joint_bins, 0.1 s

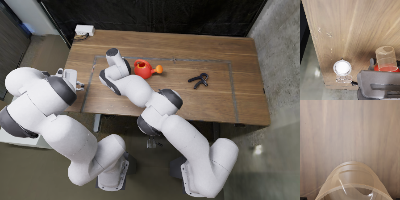R joints 57 63 -22 -65 23 123 -11, 555 266 50, -1 -2 -100, 100 -1 -1, 78. L joints 42 19 4 -123 -45 94 15, 404 460 187, 14 -86 -50, 99 17 0, 9. Camera -35 25 1100, 38 2 -92, 6 -100 0

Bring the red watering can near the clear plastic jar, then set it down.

128 128 128 127 128 128 128 255 128 128 128 128 128 128 128 29
